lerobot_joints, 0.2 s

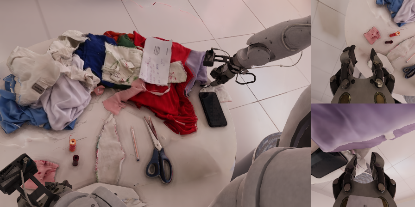R joints -2 -65 -70 -59 17 -14 7, 442 -294 16, 18 18 -97, 71 -70 0, 40. L joints 149 -38 -108 -124 19 35 -14, 222 463 168, 52 24 -82, 42 -91 0, 40. Camera 62 462 822, 36 -46 -81, -44 -85 28
{"right_j1.pos": -2.2, "right_j2.pos": -65.2, "right_j3.pos": -69.5, "right_j4.pos": -59.2, "right_j5.pos": 17.4, "right_j6.pos": -13.6, "right_j7.pos": 7.0, "right_grip.pos": 33, "left_j1.pos": 149.0, "left_j2.pos": -37.6, "left_j3.pos": -108.1, "left_j4.pos": -123.8, "left_j5.pos": 19.4, "left_j6.pos": 34.9, "left_j7.pos": -14.2, "left_grip.pos": 34}

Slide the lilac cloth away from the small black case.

{"right_j1.pos": -0.9, "right_j2.pos": -64.6, "right_j3.pos": -69.9, "right_j4.pos": -61.3, "right_j5.pos": 16.8, "right_j6.pos": -12.9, "right_j7.pos": 6.8, "right_grip.pos": 33, "left_j1.pos": 149.0, "left_j2.pos": -37.6, "left_j3.pos": -108.1, "left_j4.pos": -123.8, "left_j5.pos": 19.4, "left_j6.pos": 34.9, "left_j7.pos": -14.2, "left_grip.pos": 35}
